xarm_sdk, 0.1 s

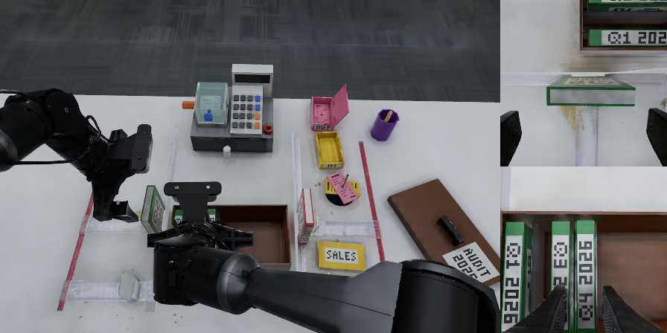R 240 37 112, 43 0 -90, 1 -100 1, 26. L 312 167 141, 2 -24 -97, -100 -2 -1, 92. Camera 13 -38 692, 54 0 -84, 0 -100 0
right.set_servo_cartesian([240.5, 36.7, 111.9, 179.6, -25.8, 0.5])
right.set_gripper_position(221)
left.set_servo_cartesian([311.7, 166.8, 140.9, -179.4, -13.7, -89.0])
left.set_gripper_position(789)

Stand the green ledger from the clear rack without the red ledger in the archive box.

right.set_servo_cartesian([240.6, 36.7, 111.9, 179.5, -25.8, 0.5])
right.set_gripper_position(223)
left.set_servo_cartesian([307.9, 163.5, 143.1, -179.8, -13.7, -90.4])
